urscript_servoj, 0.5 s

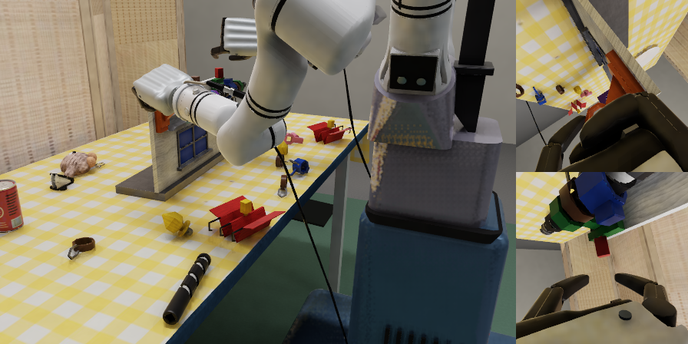R joints 85 -88 -16 -117 -31 110 -93, 462 -123 265, 74 -43 -51, 59 78 20, 29, tips -7 74 133, -6 126 140, -14 89 85, -32 88 81, -51 93 79. L joints -21 -87 -25 -87 101 58 -9, 420 146 205, 16 -84 -52, 84 -16 52, 34, tips 13 68 134, 15 124 141, 20 86 84, 37 87 77, 55 94 72. Camera -49 878 391, 36 -86 -35, -92 -39 0
servoj([1.4876, -1.5280, -0.2848, -2.0435, -0.5415, 1.9216, -1.6264]) # right
rq_move(184) # right
set_thumb([-0.007, 0.074, 0.133]) # right
set_index([-0.006, 0.126, 0.140]) # right
set_middle([-0.014, 0.089, 0.085]) # right
set_ring([-0.032, 0.088, 0.081]) # right
set_little([-0.051, 0.093, 0.079]) # right
servoj([-0.3611, -1.5165, -0.4319, -1.5138, 1.7560, 1.0095, -0.1629]) # left
rq_move(172) # left
set_thumb([0.013, 0.068, 0.134]) # left
set_index([0.015, 0.124, 0.141]) # left
set_middle([0.020, 0.086, 0.084]) # left
set_ring([0.037, 0.087, 0.077]) # left
set_little([0.055, 0.094, 0.072]) # left

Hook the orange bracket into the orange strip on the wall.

rq_move(175) # right
servoj([-0.3654, -1.5428, -0.4175, -1.4717, 1.7698, 1.0200, -0.1801]) # left
rq_move(255) # left
set_little([0.056, 0.094, 0.073]) # left
